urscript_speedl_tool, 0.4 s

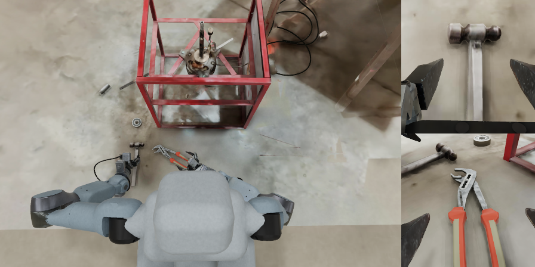R -106 1428 298, -75 44 50, 56 0 83, 101. L -398 1425 321, 0 73 68, 100 0 0, 70. Camera 1514, 1 95 31, 100 -1 0

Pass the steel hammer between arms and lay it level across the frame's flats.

speedl(in_tool([0.000, 0.000, 0.000, 0.00, 0.00, 0.00]), a=5) # right
rq_move(0) # right
speedl(in_tool([-0.024, 0.001, -0.028, -0.02, -0.02, 0.02]), a=5) # left
rq_move(79) # left
